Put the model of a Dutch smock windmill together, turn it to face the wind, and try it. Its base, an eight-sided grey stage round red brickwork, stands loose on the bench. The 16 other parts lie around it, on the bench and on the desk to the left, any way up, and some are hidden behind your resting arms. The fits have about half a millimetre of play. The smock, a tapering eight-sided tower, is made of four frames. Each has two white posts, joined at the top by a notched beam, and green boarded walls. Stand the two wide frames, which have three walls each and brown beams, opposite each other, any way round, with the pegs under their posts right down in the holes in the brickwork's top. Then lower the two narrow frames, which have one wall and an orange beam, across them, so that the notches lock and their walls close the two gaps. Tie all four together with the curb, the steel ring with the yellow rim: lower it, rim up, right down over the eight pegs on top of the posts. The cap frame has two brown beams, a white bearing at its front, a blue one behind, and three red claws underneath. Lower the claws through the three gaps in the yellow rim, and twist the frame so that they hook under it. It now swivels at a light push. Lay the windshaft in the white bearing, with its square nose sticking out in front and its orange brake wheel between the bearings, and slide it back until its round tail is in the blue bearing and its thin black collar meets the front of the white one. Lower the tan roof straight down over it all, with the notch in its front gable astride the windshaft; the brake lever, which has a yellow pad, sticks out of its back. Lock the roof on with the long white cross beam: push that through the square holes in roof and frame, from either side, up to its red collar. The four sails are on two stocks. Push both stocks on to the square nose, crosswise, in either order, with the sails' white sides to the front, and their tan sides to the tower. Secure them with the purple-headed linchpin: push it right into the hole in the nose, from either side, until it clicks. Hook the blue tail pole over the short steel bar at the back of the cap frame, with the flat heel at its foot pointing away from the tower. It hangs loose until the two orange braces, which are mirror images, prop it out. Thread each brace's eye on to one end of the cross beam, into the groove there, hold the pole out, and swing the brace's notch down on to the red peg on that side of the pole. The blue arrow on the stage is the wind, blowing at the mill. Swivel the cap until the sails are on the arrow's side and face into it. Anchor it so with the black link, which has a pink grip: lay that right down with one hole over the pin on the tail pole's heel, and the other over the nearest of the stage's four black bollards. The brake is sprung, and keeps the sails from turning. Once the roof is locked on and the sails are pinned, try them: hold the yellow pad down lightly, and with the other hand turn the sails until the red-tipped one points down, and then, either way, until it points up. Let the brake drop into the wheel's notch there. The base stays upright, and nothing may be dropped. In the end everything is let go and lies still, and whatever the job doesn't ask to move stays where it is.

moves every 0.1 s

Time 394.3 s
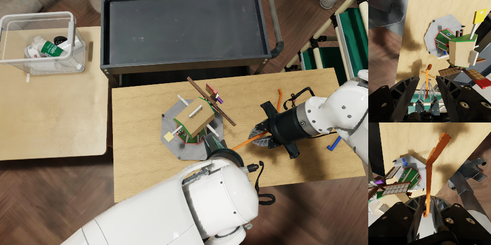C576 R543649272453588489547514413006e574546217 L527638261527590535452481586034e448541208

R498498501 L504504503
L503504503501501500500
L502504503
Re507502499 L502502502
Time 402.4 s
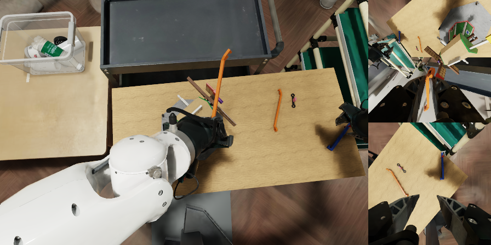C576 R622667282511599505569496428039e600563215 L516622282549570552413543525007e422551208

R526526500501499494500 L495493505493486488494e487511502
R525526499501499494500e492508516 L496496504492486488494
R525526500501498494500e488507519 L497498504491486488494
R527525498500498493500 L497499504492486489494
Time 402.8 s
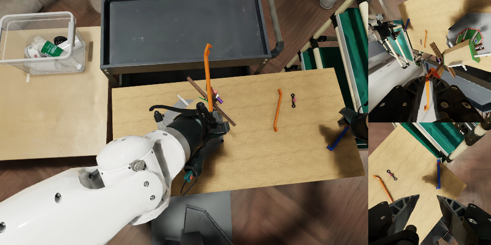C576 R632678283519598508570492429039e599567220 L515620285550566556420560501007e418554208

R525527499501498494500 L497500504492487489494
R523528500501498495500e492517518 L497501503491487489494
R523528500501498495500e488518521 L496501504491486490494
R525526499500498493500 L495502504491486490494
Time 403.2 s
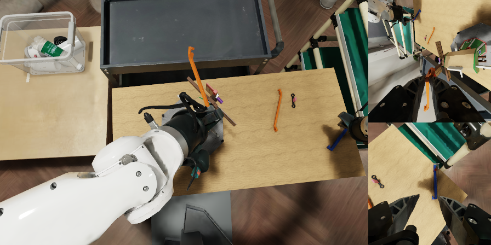C576 R642689284526596511572489431039e596575227 L513620287549565558433570478007e416557210

R525528498500499494500 L494503505491485491494e494512506
R522528500501498495500 L493504506492485491494
R522528500501498495500e490527517 L492506507491485491494
R522528500501498495500e486530518 L491506508491484492494
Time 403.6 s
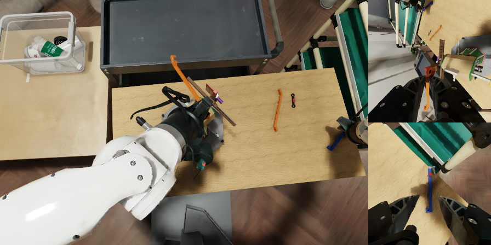C576 R651701285532594514572486433039e595585231 L510622290544566560450574455007e414561212

R516515499500498495500 L491505509491484492494
R506504497 L490506509491484493494
L488507510492484494494
Re486503510 L488507511492484494494
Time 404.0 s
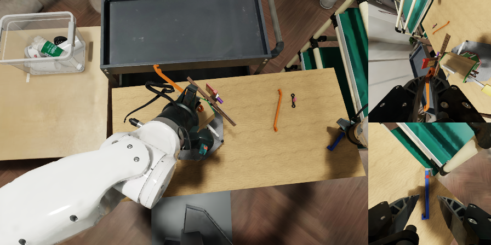C576 R653703285534593515572484433039e593589234 L505624294536570562472572436007e414564214

Re483505512 L487509511490484495494
R502501497 L487510511490484495494
R502501496 L488511510490484495494e503511511
L489512510490484496494
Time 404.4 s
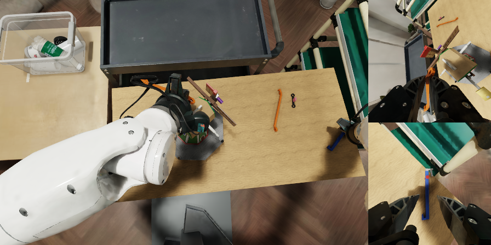C576 R653703285535593515573484433039e589590236 L498628298527576559495563422007e415567218

Re488505507 L490513509489484495494
Re486507509 L491512508490485495494
R502501497 L491512508489485495494
R502501496 L492513508489485494494e509499506
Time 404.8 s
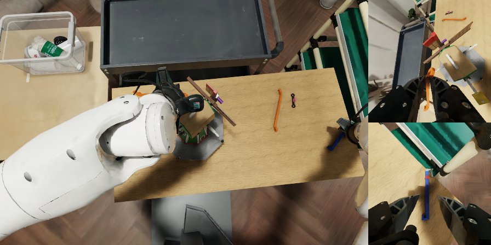C576 R653703285535593515573484433039e585591238 L494634302520583552519549415007e417571222

L493513508489485494494e510497505
L493511507489486495494
Re493505504 L494512507489486494494
Re492505505 L494514506488486494494
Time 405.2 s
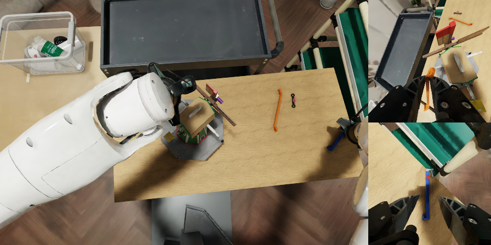C576 R653703286534593515573484433039e584592239 L490639305518589542542532415007e420572225

R501501498 L494515505488486494494e510499506
R501501498 L496514505489486493494e512496505
L496511506489486494494
L496512505489486494494
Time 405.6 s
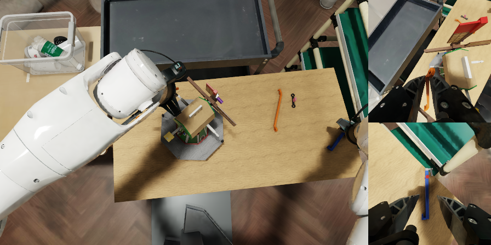C576 R653703285535593515573484433039e583592239 L488644307521593531562512422007e424573227

L496515504488486493494
L496515504488487493494
Re495503503 L495514505488487494494
Re495504503 L496514504488487494494e518495506
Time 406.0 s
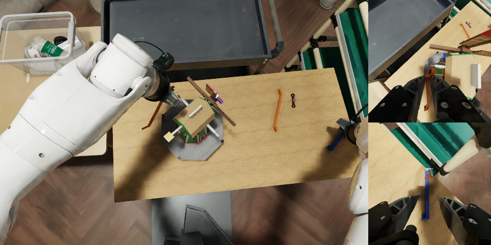C576 R653703285535593515573484433039e582593240 L485651308526595518577491437007e428574230

L497512505488486494494
L499510506489487493494
L500516505489487493494
L500522504489487494494e525504509
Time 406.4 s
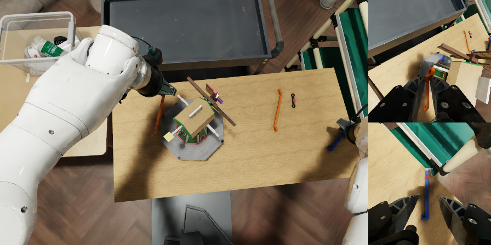C576 R653703285535593515573483433039e582593240 L483658310534594509586472457007e435575233

L505524502493493497494
L510521502497498499494
L511520499
L506514500e513502503
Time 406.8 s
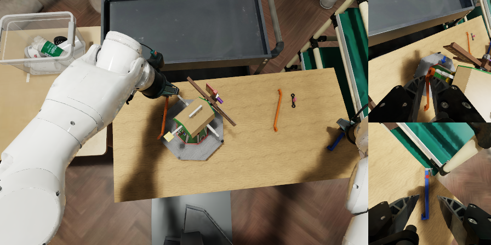C576 R653703285535593515573483433039e582593240 L486666311536593506587468463007e441578236

L505510499e512497501
L508507499501500499494
L508506498
L504507496
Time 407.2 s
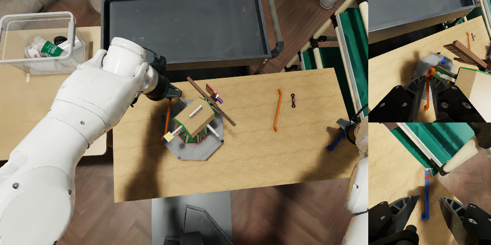C576 R653703285535593515573483433039e582593240 L488669311537593507587468463007e443578237

L503507498500500499494
L504507498e508496500
L504506497e510495500
L506503498501501500494
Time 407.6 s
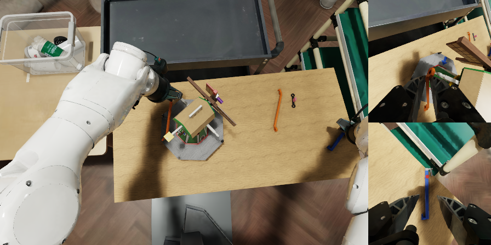C576 R653703285535593515573483433039e582593240 L489672311538592508587467463007e445578237

L506502498
L501502498
hold
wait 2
R503513502500500501491
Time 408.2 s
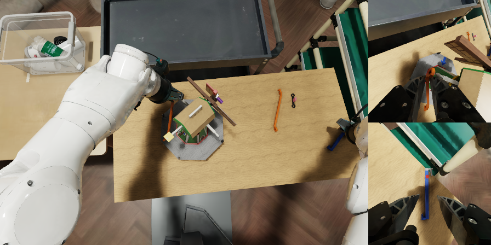C576 R654704286534593515573484433037e582595240 L490672310538592508587467463007e445578237

R505525504499500501491
R507529502499500501495
R507526505
R507517503
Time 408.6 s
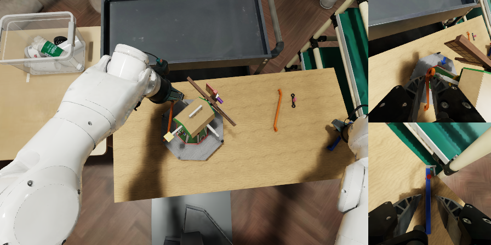C576 R656714287533593514573484434031e586606238 L490672310538592508587467463007e445578237

R504510502
R502504502
R501503499
R501501499500500500469
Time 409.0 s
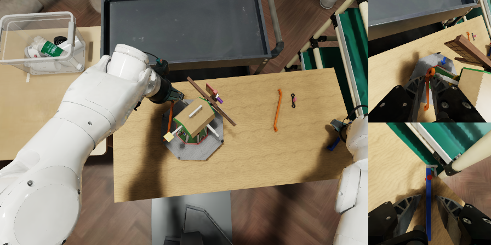C576 R657716287534593514573484434024e587609237 L490672310538592508587467463007e445578237

R501500499500500500469
R501500500500500500483
R501500499500501500490
R501500499500501500490
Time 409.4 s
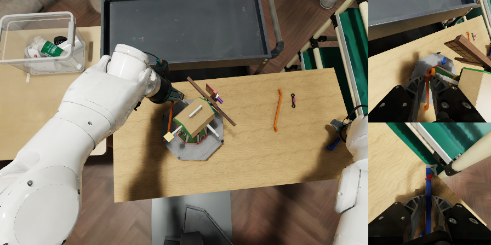C576 R657716287534593514573483434011e587609237 L490672310538592508587467463007e445578237

R500500499500500500490
R500489500
R501478500
R501471501
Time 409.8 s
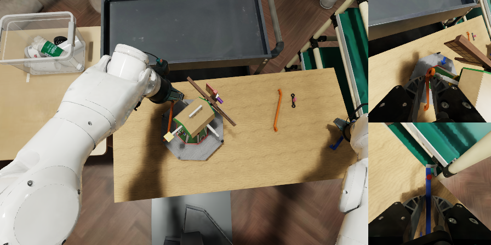C576 R657710288534593514573484434011e586604238 L490672310538592508587467463007e445578237

R501472499
R501484499
R500496499
R499501498
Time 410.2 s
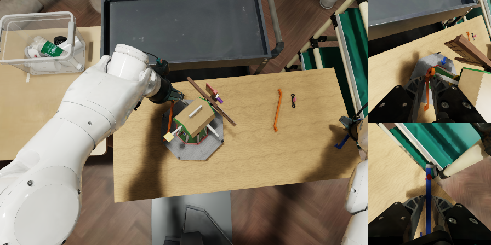C576 R657705288534593514573484434011e585599239 L490672310538592508587467463007e445578237

hold
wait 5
R492500500500502502490
R484500499499504504490
R472500500499506506490
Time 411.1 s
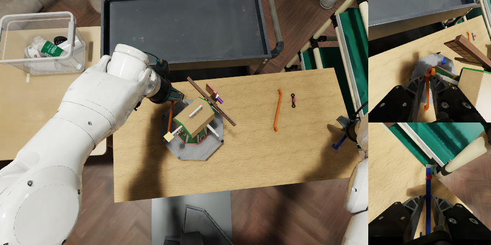C576 R653705287531594512571485431011e584597239 L490672310538592508587467463007e445578237

R466500499498507507490
R463500499498508509490
R464500499498508509490
R464500498498508509490
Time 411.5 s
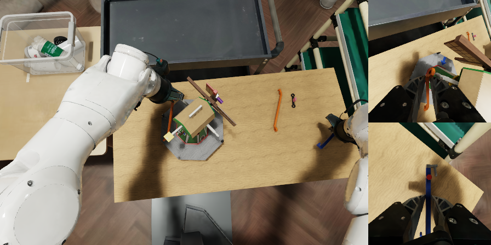C576 R638705285521598505564491423011e581592240 L490672310538592508587467463007e445578237

R463500499498508509490
R463499498498509510490
R463498499498510511490
R464498499497510511490
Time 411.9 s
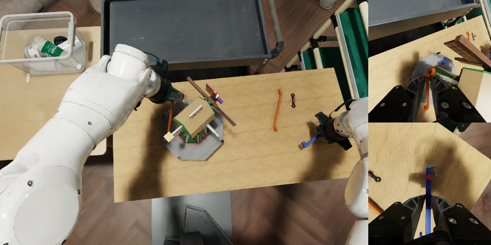C576 R623704284507600499553496415011e580589240 L490672310538592508587467463007e445578237

R464498499498511512490
R464496499498512513490e514493492
R465496498497512514490e518494491
R465496501499513515490
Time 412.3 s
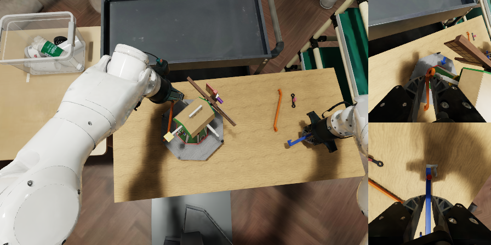C576 R608703282487599495537500407011e585587238 L490672310538592508587467463007e445578237

R466495501499513514490
R470494499498513514490
R472494499498513515490
R474493499498513515490e521502487
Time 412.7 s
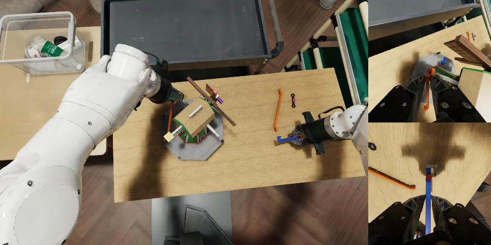C576 R595701281466594495519502402011e590587235 L490672310538592508587467463007e445578237

R474493499498513515490e522502486
R471492499499514515490
R470492497499514514490
R468491495499513514490
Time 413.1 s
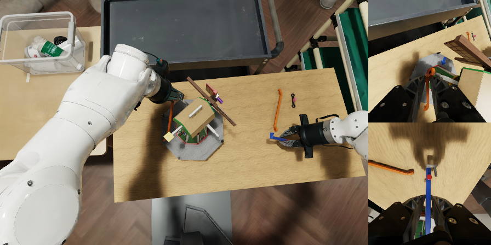C576 R584697280447585502498501400011e597586230 L490672310538592508587467463007e445578237

R467491493499513513490
R466490492499512512490
R466490490499511510490
R466490489499509508490
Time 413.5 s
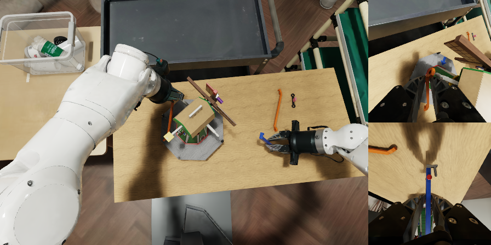C576 R570694276436576511481498402011e600581226 L490672310538592508587467463007e445578237

R467491487499508507490
R468491486499507505490
R469492484499506503490
R468491485500505503490e503487490
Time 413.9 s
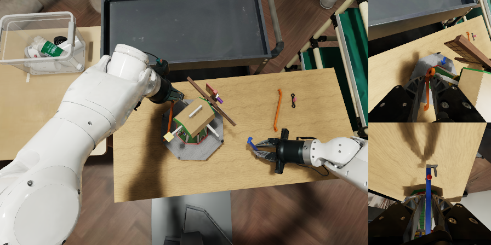C576 R557690270433572517471495404011e601575223 L490672310538592508587467463007e445578237

R468491485500504503490e503489491
R467490487500505503490
R467490487500505503490
R466490487500505505490
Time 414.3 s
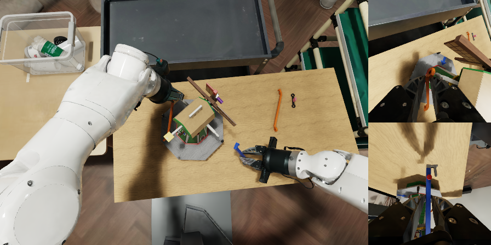C576 R544687265431569522464494407011e601571220 L490672310538592508587467463007e445578237

R466491489501506506490
R465490492501507507490
R465489493501507509490
R465489495502508510490
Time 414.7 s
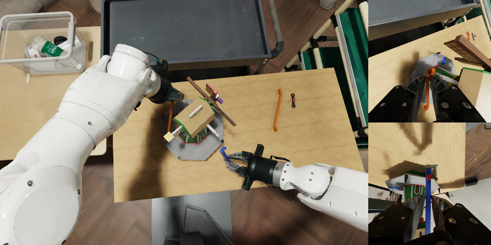C576 R530683262427561531455492411011e602572220 L490672310538592508587467463007e445578237

R465490496501509511490
R464490499501510514490
R465490501502511516490
R467491502503511516490
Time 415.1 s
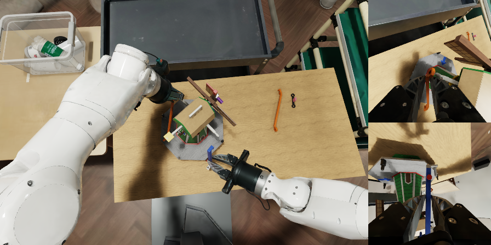C576 R516678262422545544444485418011e603581224 L490672310538592508587467463007e445578237

R467491503503510516490
R467492505502510516490
R466492506502510515490e498543510
R468497510501507511490e497541507
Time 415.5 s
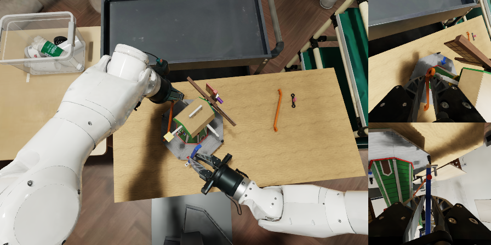C576 R502675264422526557438474426011e601596229 L490672310538592508587467463007e445578237

R471501515501505507490
R483501511501503503490
R487502510e499518500
R487505515e500519499
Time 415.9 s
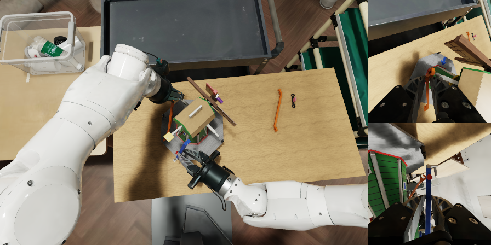C576 R493676268423523559436472428011e598604231 L490672310538592508587467463007e445578237

R487503515
R490502510
R494503508
R496504509e501512498
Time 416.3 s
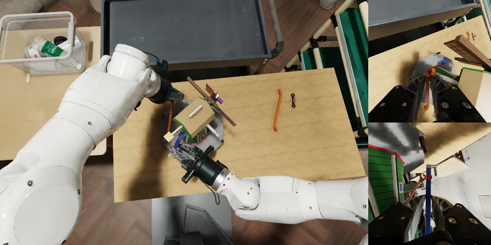C576 R489677272423523559437472428010e595607233 L490672310538592508587467463007e445578237

R497504509e503513496
R499502509
R499502507
R498502506
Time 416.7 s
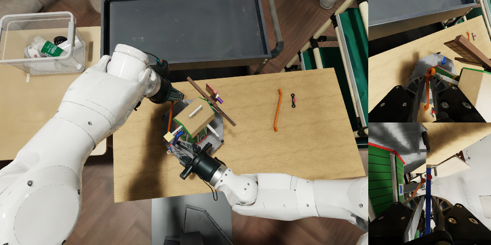C576 R488678275423523559436472428010e596610232 L490672310538592508587467463007e445578237

R497502506
R498502506
R499502504e502508497
R500501503e503507497
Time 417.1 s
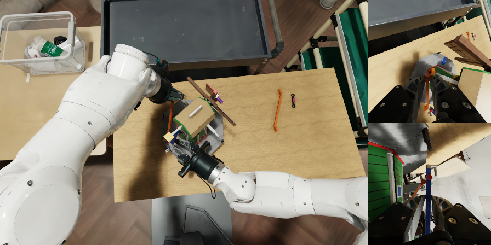C576 R487679276423523559437472428010e595612232 L490672310538592508587467463007e445578237

R502500502
R501499502
R501500502
R501500502
R501500502
R501500502
R501500501
R501499501
hold
R501500501501500501490
R501500501501498501490
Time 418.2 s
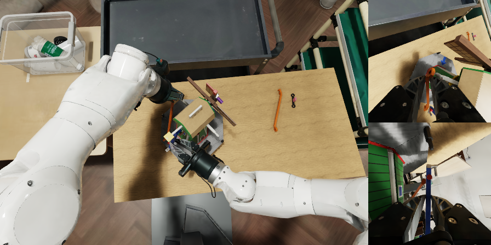C576 R487679276422522559437472427010e595613232 L490672310538592508587467463007e445578237

R502501501
R504502503501498499490
R503503503
R504505503
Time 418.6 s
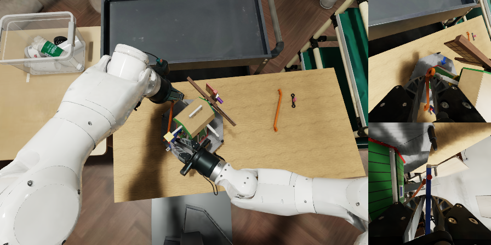C576 R487679277421521557439473425010e596613232 L490672310538592508587467463007e445578237

R503505502
R503506501501500499490
R503505501502501498490
R502505501502501497490e501504498
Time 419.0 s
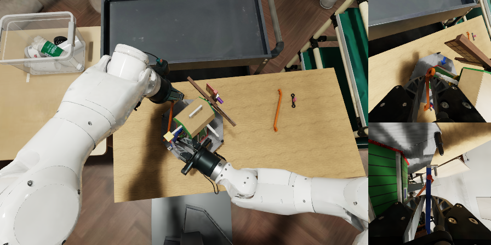C576 R488681278421522558438476425010e596613232 L490672310538592508587467463007e445578237

R502504501502500497490e502504498
R502503502502500498490
R502504502502500498490
R502505501502500498490
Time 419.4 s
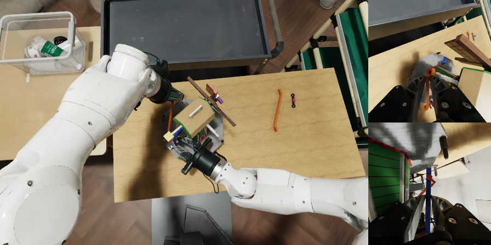C576 R489682278422522558438480424010e596614231 L490672310538592508587467463007e445578237

R502504500
R501502500
hold
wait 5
L502500500500501499494
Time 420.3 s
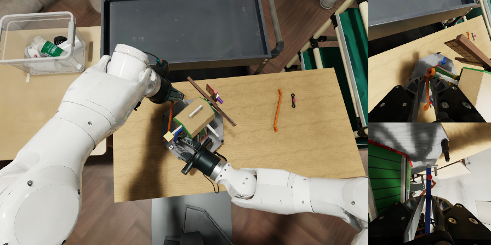C576 R489683278422522558438481424010e595614232 L490672310539592508587467463007e445578237

L503500500499502499494
L503500499
L504501497
L504501496e507493499
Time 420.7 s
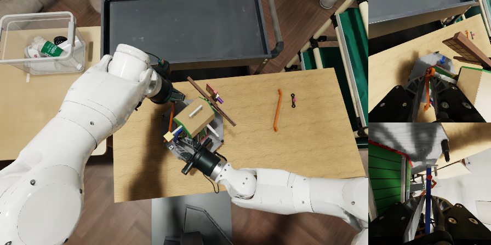C576 R489683278422522558438481424010e595614232 L491673310539592506586466462007e446578237

L503499497e509492498
L504498497
L505499496
L503500496
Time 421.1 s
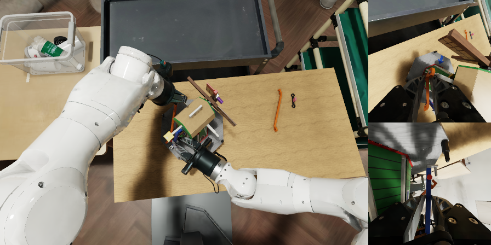C576 R489683278422522558438481424010e595614232 L492672308539592506586466462007e448576237

L504500495
L503500496
L502499497
L502499498e508494498
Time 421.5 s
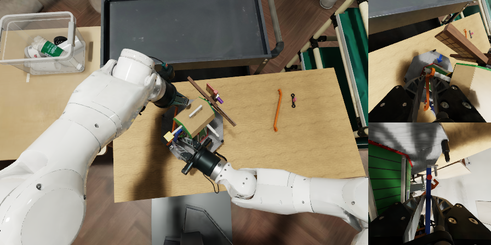C576 R489683278422522558438481424010e595614232 L493672307539592506586466462007e448574236

L502499499e508495499
L502499499
hold
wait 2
L500500500501500499494
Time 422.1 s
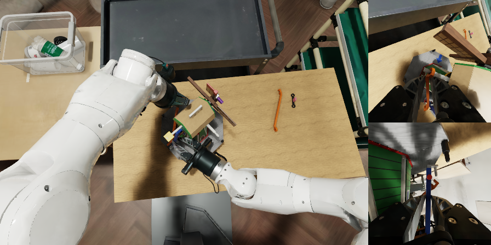C576 R489683278422522558438481424010e595614232 L494672306539592507586466461007e450573236

L500500500502499498494
L499500500502499498494
L499500500502499497494
L499500500502499497494
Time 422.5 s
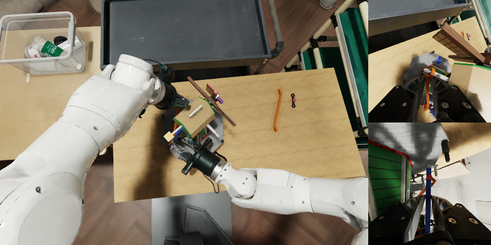C576 R489683278422522558438481424010e595614232 L494673306542590510585464461007e448572236

hold
L500499501501500498494
L500500501502500497494
L499501500502500498494
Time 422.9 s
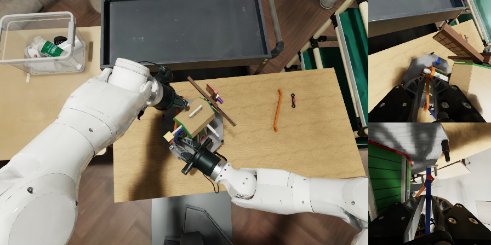C576 R489683278422522558438481424010e595614232 L494673307545589512584463460007e447572235

L500500500501500498494e499498499
L500499500501500498494
L500500500502500498494
hold
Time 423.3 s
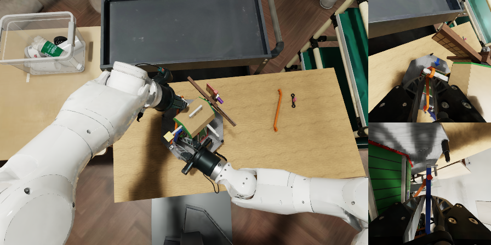C576 R489683278422522558438481424010e595614232 L494673307547587514583462459007e446571235

hold
hold
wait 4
R500500500500500500515
R500500500500500500515
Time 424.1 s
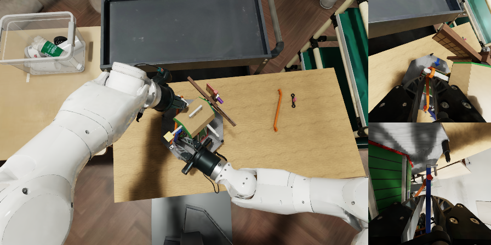C576 R489683278422522559438481424017e595614232 L494673307547587514583462459007e445571235

R500500499500500500512
hold
hold
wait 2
R503499496
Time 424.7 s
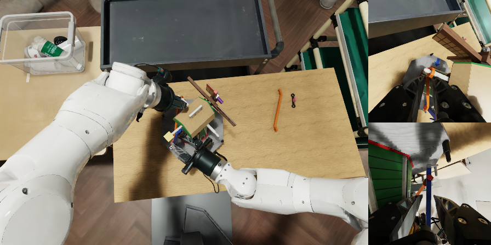C576 R489683278422522559437481424024e596614231 L494673307547587514583462459007e445571235

R506498494
R515496488
R522493483
R528493484498503498515
